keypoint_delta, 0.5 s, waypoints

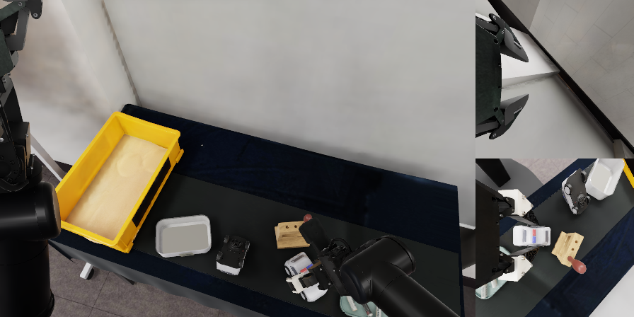R 196 1030 252, -12 97 23, 87 0 50, 73. L -271 107 336, -3 -87 50, 90 19 38, 83. Camera 1058, 0 84 53, 100 0 0

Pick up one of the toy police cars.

R500453492537499521465499479
